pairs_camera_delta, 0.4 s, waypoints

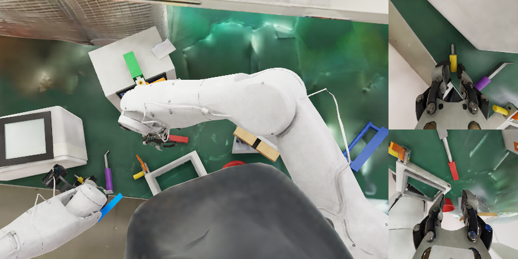R -76 10 919, 18 23 96, 37 -92 15, 40. L -377 187 1004, -35 -7 93, 60 -78 16, 14. Camera 1038, 0 -21 -98

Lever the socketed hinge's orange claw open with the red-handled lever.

R: position x=+25 y=+23 z=+119 rotation rx=-3.4 ry=+0.7 rz=-14.5 grip=+1 | L: position x=+0 y=+0 z=+0 rotation rx=-0.1 ry=+0.0 rz=+0.0 grip=-14
